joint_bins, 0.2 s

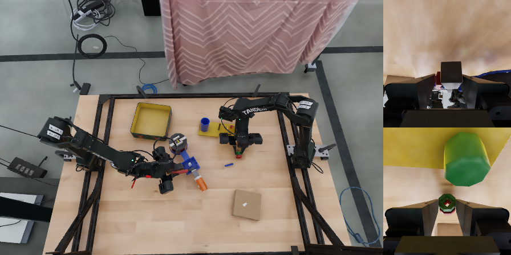R joints -30 113 64 -61 -32 -124, 51 -195 23, -60 1 -80, -3 -100 1, 23. L joints -15 90 35 7 -22 -21, -39 93 61, 18 -70 -69, 97 24 1, 40. Camera -299 27 1019, 43 -1 -90, -2 -100 0

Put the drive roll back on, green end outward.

142 107 139 118 138 131 0 128 128 128 128 128 128 0
